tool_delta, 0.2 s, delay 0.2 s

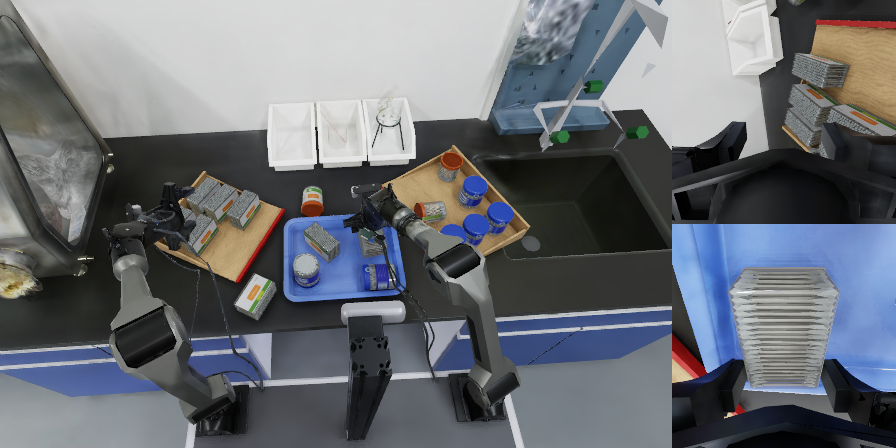R 88 979 642, -6 94 33, -98 0 -18, 68. L -370 806 584, 23 56 80, -9 83 -55, 73. Camera 1032, -1 83 55, 100 1 0

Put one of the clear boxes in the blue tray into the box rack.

R494500483500500501483 L495476498498485543499
